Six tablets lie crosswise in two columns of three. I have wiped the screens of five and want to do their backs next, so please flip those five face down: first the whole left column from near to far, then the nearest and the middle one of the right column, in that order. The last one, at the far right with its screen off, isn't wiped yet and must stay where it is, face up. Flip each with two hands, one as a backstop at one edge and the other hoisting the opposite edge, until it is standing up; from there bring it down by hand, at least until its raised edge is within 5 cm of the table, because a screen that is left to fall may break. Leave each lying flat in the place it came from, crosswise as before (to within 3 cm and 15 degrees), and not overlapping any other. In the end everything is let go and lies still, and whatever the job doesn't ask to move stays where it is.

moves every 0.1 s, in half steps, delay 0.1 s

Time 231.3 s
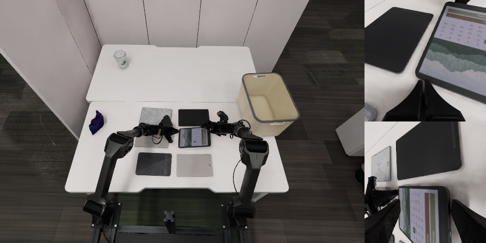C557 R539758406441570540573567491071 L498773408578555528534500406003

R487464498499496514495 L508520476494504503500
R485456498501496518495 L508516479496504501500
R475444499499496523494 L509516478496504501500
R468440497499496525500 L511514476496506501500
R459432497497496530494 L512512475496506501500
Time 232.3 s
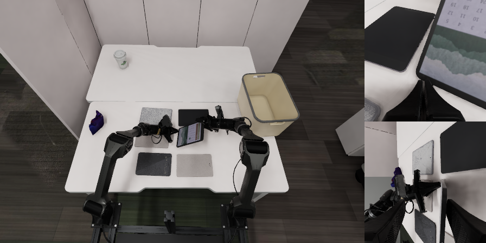C557 R525739404418547533547588494055 L497773409578555529535499406003

R456454514498502524495 L512506478499506501500
R460464515499502523500 L511506479
R467478517498504521500 L509506481
R470488517498504518500 L509504481
R478496517498504513500 L509504481
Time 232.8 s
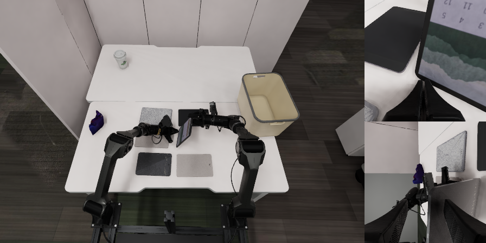C557 R512729405409530529529595494050 L497773408578555528534499406003

R485500516498504510500 L509504481
R498504515500506506500 L508504482
R506506516498508504500 L506504486
R511510517500508500495 L505504490
R511512517500508497495 L502502493
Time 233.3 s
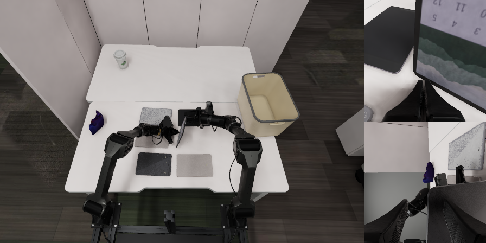C557 R507726405406521528520598493049 L498773407578556527533499406003

R508516517502508496500 L499500496
R508516517500508494500 L497496497501500499500
R508518517502508493500 L490472498502496496500
R509518519502508493500 L486450499503492494500
R509520519500508492500 L477428499499476493505
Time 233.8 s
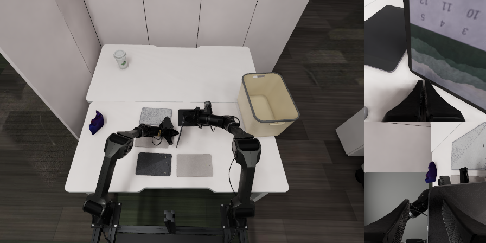C557 R505725405406519528518598493046 L498772404578557526532498405003

R512520519500510492500 L474408505497462494505
R515520519500510492500 L472400499496452496510
R516522521500510492500 L471400494496448496509
R519522521500510492500 L476426500496458496505
R519522521500510492500 L476430495496460496514
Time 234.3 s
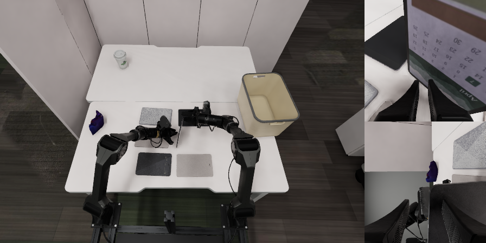C557 R503725405406519527517598493046 L495757399572557540551495414013

R520522522500510492500 L475428485496458496513
R522524521499510490500 L475434485496462496507
R519520518500510492500 L477428481496460496515
R514514512500506494500 L476424476493456495515
R511508506 L478434479493462498508
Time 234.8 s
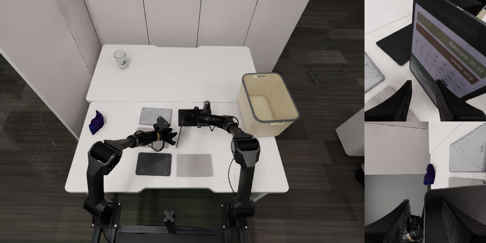C557 R504727406407521530520598493046 L492746392561559553569492428037

R507504502 L478432476492460497514
R506502500 L477428472489458497513
L478444482489466497507
L481446488489464497510
L482446489489460497510
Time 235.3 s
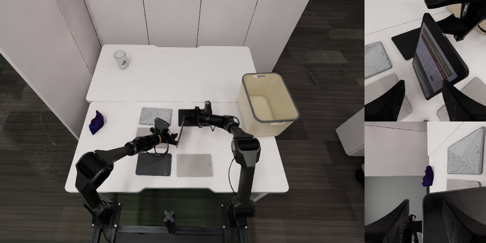C557 R506727407408522531521598493046 L490735385548563561583490445055

L493440495489452494510
L506430503492448494506
L521434511490452495507
L526446511489458497505
L524464511486466497500
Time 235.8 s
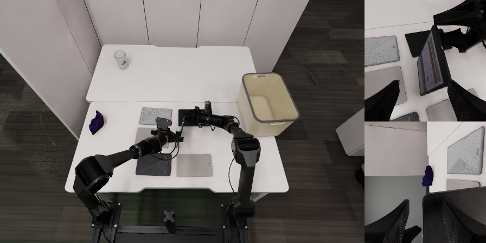C557 R506727407408522531521597493046 L493724382529568568595487473071

L521482508486470497500
L517488509489476497500
L515488508492480497500
L514486509494482497500
L514486509496482496500
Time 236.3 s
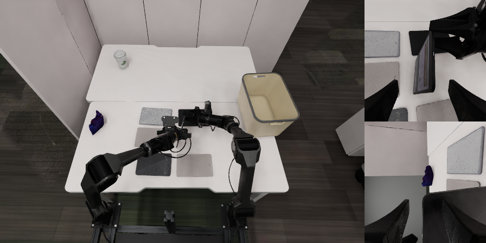C557 R506727407408522531521597493046 L498723382520572567598487485072

L512486510496484496500
L511486509496484496500
L508488509496486496500
L502490509496488496500
L500490508497490494500
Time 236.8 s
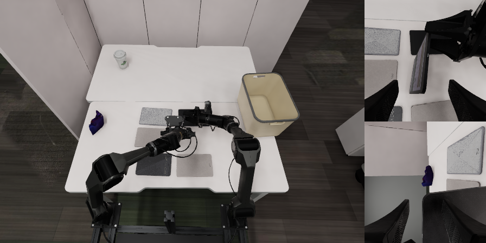C557 R506727407408522531521597493046 L501723381516573566599487491072

L497490508499492496500
L497490508499492496500
L497490511499494496500
L497488511499494496500
L495490510499494496500
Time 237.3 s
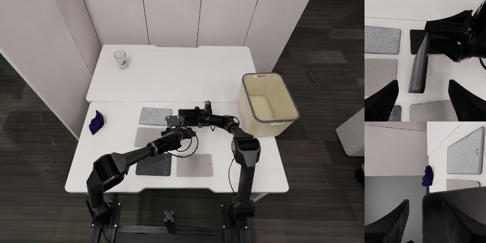C557 R506727407408522531521597493045 L501722381515573566599486492072

L495496507
L494500505
L496500504
hold
hold
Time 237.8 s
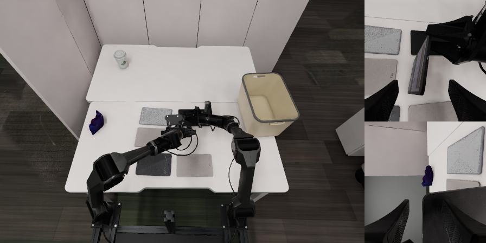C557 R506727407408522531521597493046 L501721382515573566599485495072

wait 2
L500520521500508500500
L500542541500516500500
L502544544501518501500
L504544537501520501493
L504542531501518501493
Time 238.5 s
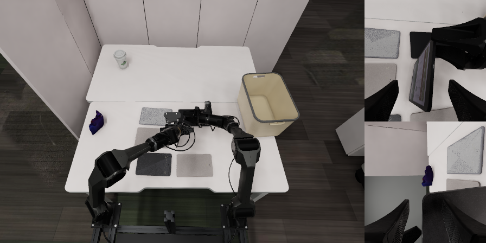C557 R506727407408522531521597493045 L500726389518574565598484491070

L508530520500516500480
L507522510500510500484
L506514500500506500470
R500500500499498499500 L507508499500504500477
R504500499497498497500 L506506497500504500468
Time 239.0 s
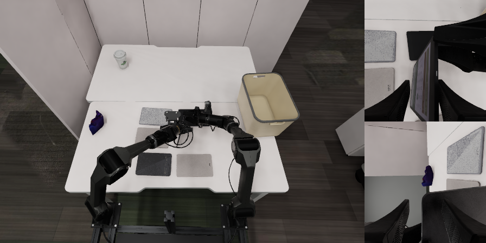C557 R506727407408522531521597492045 L500730392521574564598484485034

R510500499497496494500 L506504497500504500478
R540498499496496490480 L506498497500504497484
R567496499494496487480 L509496498500504494492
R578496499494498487489 L510492496500504492495
R584494497495498483485 L510490496499504487495
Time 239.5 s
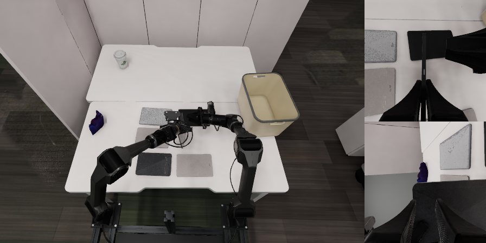C557 R512729406408529527527596487026 L499731393521574563598485485007

R584494491497498479486 L511490498498502480495
R577494489497498479493 L510490496498502480495
R572506483496496471500 L513494496497502473495
R570520479495494464500 L513498496496500466495
R566538472493494457495 L514502498497498462495
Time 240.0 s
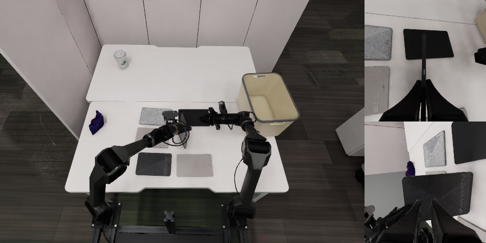C557 R528731403413544523541590483012 L500732393529573561596473487007

R562550470492496453495 L514504498499498460494
R542536481496498466500 L513500496500498470494
R539546481497500464500 L513500496498498472494
R541556479496500460500 L513502496500498470494
R533546486499502466500 L510498496501498475495
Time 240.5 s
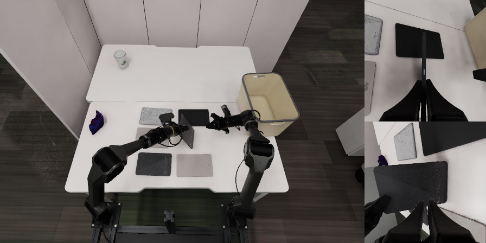C557 R538740396426566516563575481005 L501735393541568561589455490007

R535552485499502463500 L511500498501498472495
R532558482499500460500 L511502498501500472495
R523546487500500467500 L513498499502502476495
R526554487500500465500 L513508499501502472495
R528560486500500459500 L514520498502502466495
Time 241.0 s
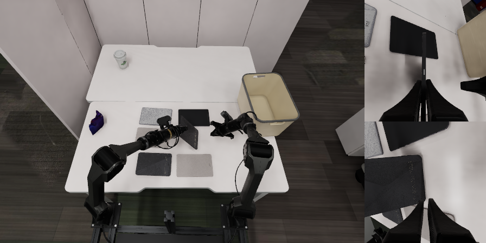C557 R545751391444582511579557478005 L502738392550562560581442494007

R522546491503500468500 L513514499501502472495
R520550495504498466495 L514528498499502466495
R520556498507498464495 L511544498496502463495
R503564503512494459500 L513550494496502460495
R488568511516490458500 L510548491497500462495
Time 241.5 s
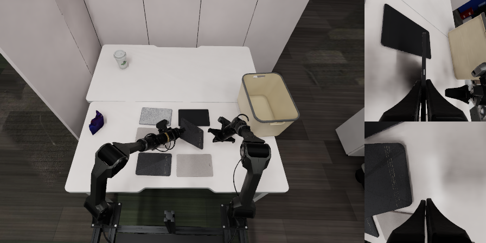C557 R549762386464593509591537480000 L504745393562551560566425496007

R480556513516490467500 L505536487500500473514
R480542513512494475500 L504524483499500482511
R487526512508498485500 L508514488499502487527
R492516512508500490500 L517496495501504486520
R497510511506500495500 L523490501503506486530
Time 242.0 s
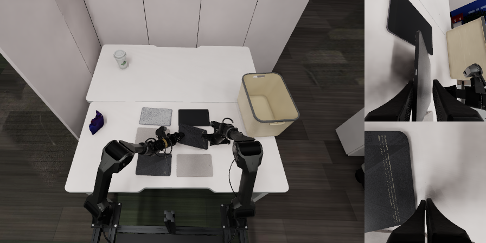C557 R546771386483598513597519486000 L504754391568544559554416501036

R497506511504500496500 L523494501503508489521
R495506510 L525494501506508497530
R495504510 L527494500507508505521
R494502511 L525496501508508515527
R495500510 L526504498507510523518
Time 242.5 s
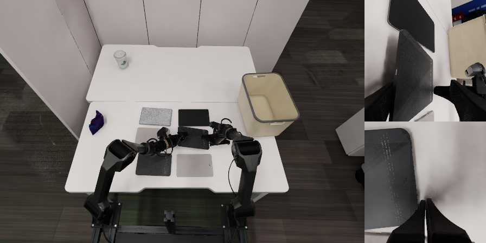C557 R547772386484598513597518486000 L506758391569546557554416502080

R498500510 L516502496508510520511
R498498507 L506496497508508512500
R500498506 L484490501507506505500
L471484504507506502500
L474484502508504500500
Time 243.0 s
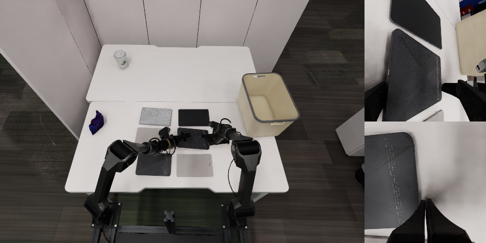C557 R546772388484598514598518486000 L506761391565553555563422500095

L474478505509504498500
R501498499 L480470505509504495500
L482474501507504496500
R501496499 L485484498506504497500
R507488499 L485476495
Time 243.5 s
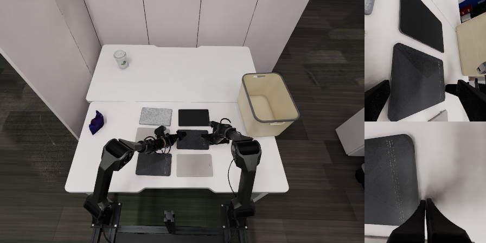C557 R546772388484598514598518486000 L501760392565552555563423498095

R513478496 L485462495
R511480498 L490464495
R509482498 L496474496
R507488499 L499488493
R507490499 L499494493
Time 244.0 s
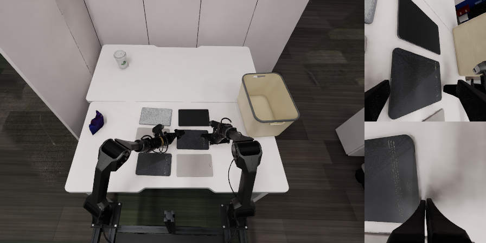C557 R546771388484598514598518487000 L499756393566550556562422496095

R507490499 L499494493
R507490499 L499492493
R506492500 L499492496
R503496500 L500494497
hold
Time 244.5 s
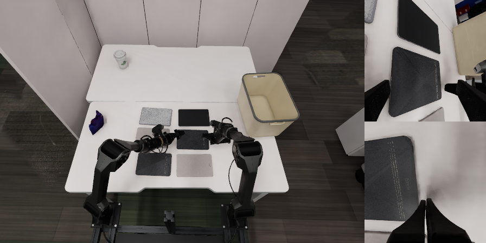C557 R547770387484598514597518486000 L498755392566550555562422496095

hold
hold
hold
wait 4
R502480487500498500514 L485492489499496514500
R501462475500494497508 L468484477502492528500
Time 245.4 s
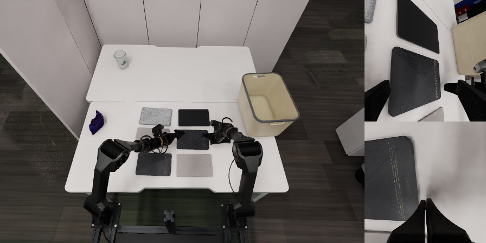C557 R547769387484598514597518487001 L498755392566550555563422495095

R502446460499492496509 L448480464498490540500
R501444448497492494500 L440480452494490544500
R500446441496494496517 L434480446491492541500
R497448438496496496514 L433480445491494538500
R497452440497496497507 L434480446490496534500
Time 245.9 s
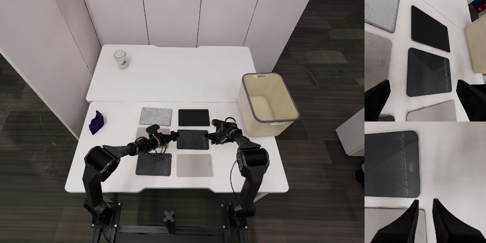C557 R549757381486598515598515492022 L488747385550564558579439498095

R497456440497498497518 L436480445491498532500
R497460440496498496518 L435480443492498529500
R496460439496498496509 L432478440492500529500
R496476455 L452488457493500522500
R496476455497498497518 L453488454493500522500
